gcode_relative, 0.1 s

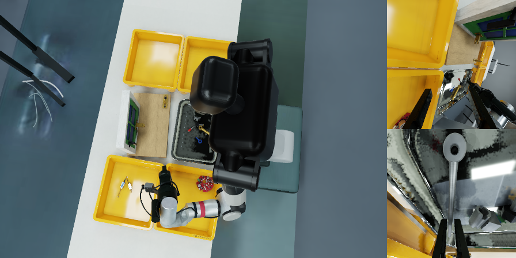R 160 -138 25, 26 -13 -96, 24 97 -6, 8. L 269 247 144, 23 -67 -71, 24 -67 70, 63. Camera 127 276 1457, 3 -20 -98, -99 -14 0

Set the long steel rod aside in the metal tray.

T1 G91 G1 X0.1 Y0.0 Z-1.2 A0.0 B0.0 C0.0 S0.0
T2 G91 G1 X0.0 Y0.0 Z0.0 A0.0 B0.0 C0.0 S62.5
